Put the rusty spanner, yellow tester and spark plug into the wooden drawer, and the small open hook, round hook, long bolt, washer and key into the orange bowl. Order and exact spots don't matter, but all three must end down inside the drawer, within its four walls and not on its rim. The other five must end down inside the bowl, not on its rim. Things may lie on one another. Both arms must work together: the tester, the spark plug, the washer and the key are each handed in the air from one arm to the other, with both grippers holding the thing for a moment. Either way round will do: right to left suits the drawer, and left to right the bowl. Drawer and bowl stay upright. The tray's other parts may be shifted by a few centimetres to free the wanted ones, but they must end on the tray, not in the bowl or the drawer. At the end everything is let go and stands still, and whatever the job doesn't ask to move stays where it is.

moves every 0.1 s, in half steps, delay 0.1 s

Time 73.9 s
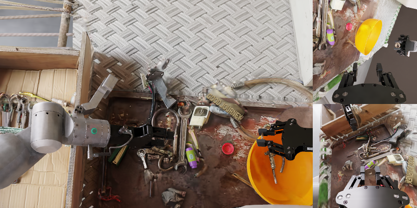C572 R561696292412545515530529591020e645613228 L510704293586551502549415519038e402645238

R556518491491510478490 L490524494499500522500
R554518491491510478490 L490524492499500522500
R562524489487510475490 L488532495499498530500e510514500
R550516494489508480490 L494522492499498522500e512518497
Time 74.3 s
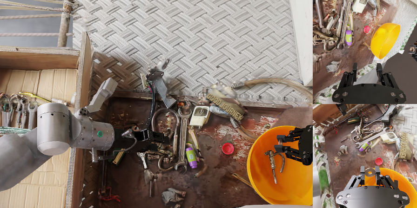C572 R573701290422561516542531585020e646610222 L506711292574567502565427520038e402645239

R546524496489510478490 L496524492497498522500
R554538493487512471490 L486540491497498532500
R536524494491506480490 L498520494499498518500
R526530495491508480490 L496522494499498520500
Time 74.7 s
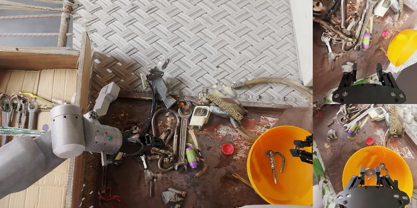C572 R583707289435574515553530579020e647608220 L504717291561580502577441523038e405649240

R534550492487512473490 L486538493497498532500e530532507
R526562489485512469490 L491538488498500534500e539540510
R517570487483510469490 L493540488498498534500
R502544490487504483490 L498524492499498520500
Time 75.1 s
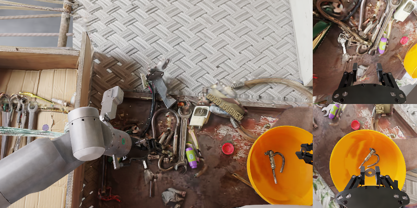C572 R589715288451586514565525572020e646609222 L501724289543590502587457525038e409653241

R498548492489506484490 L498520496499498518500
R502566494487510477490e488540539 L486532495499498528500
R495556488487506481490e488540533 L496526494499500522500
R489550488489506484490 L498522494499500518500
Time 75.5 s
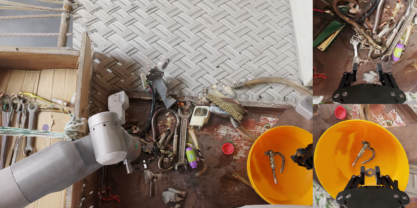C572 R590727288468594508573520565020e644615230 L499731287524597501593476527038e416657245

R496552490489508482490 L492522498499498520500e521500531
R492546494491506486490 L494520496499498518500e520494535
R496538496491504488490 L492514500499500516500
R498526496494502492490 L496510502498500510500
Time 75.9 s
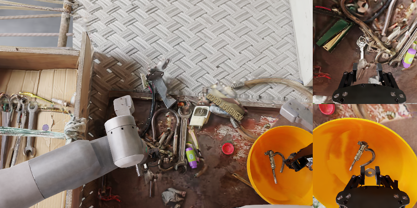C572 R590737287479598503579515560020e642621236 L497736286511599500595489528038e420658250

R496520496496502494490 L498508502500500506500
R500520496496504492490 L496508500500500508500e505488524
R498518496496502494490 L496508498500498508500e505484530
R498516496498502496490 L496504506502500506500
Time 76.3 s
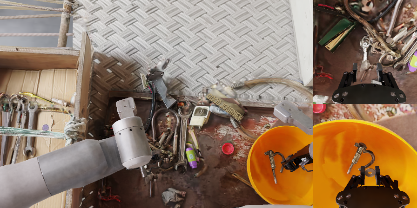C572 R590741286484599500581513558020e640625240 L497738285505600500596495529038e422658253

R500516498498502494490 L496504502500500506500
R498518496496502494490 L496506500498500506500
R496514498 L498506500500500506500e507488524
R498508496 Le503486522
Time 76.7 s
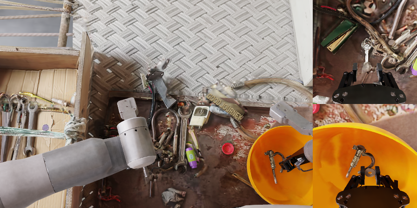C572 R589744286488599499582511556020e638627242 L496739285501600499596499529038e424657255

R500504498 L498498506
L500498504
hold
hold
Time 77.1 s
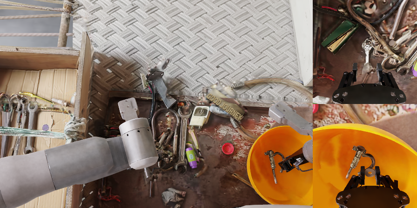C572 R589744286488599499582511556020e638628242 L496739285500600500596500529038e424655258

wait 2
R500502498500500498514 L500504500500498500477
R500500498500500498513 L500508498500498500477
R500500498500500500510 L500512496498498500484
L500516496e502494510
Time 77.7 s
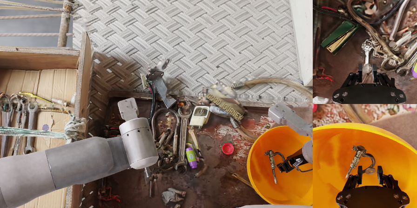C572 R589744286489599499582510556030e638628242 L496740286500600500595500530017e424655258

L500514496e501490512
L498510502
L500512502
L500512502
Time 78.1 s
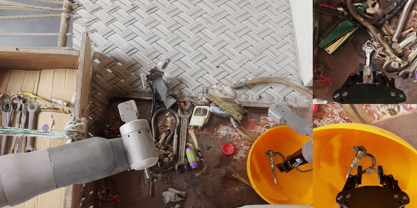C572 R589744286488599499582510556031e638628242 L496743285500600499595500531015e425655259

L500512500
L500514498
L500514496
L500514496
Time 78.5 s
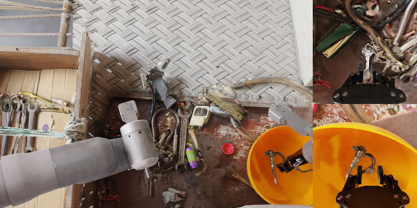C572 R590744286489599499582510556031e638628242 L496745286500600500595500531015e425655259

L500514498e502496508
L500514498e502496508
L500510502
Re498492510 L500506502
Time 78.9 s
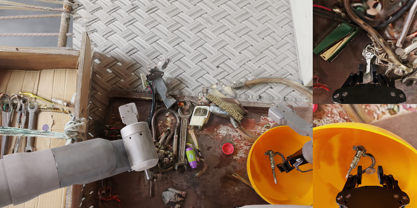C572 R590744286489599499582510556031e638628242 L496748285500600499595500530015e426655260

Re498492510 L500504500
R500498504
R498498504
hold
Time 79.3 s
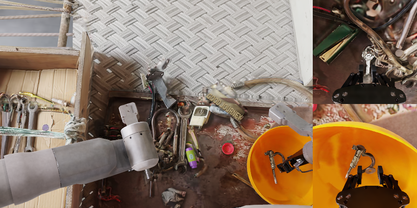C572 R590744286489599499582510556031e638627243 L496748285500600499595500531015e426655260

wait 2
L500502498500500500495
L500502498500500500495
L500502498500500500495
L500500500500500500495
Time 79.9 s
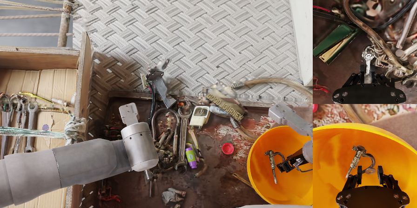C572 R590744286488599499582510556031e638627243 L496749285500600500595500530010e426655260

L500500500500498500495
L500500500500498500495
L500500500500500500495
L500498500500500500495
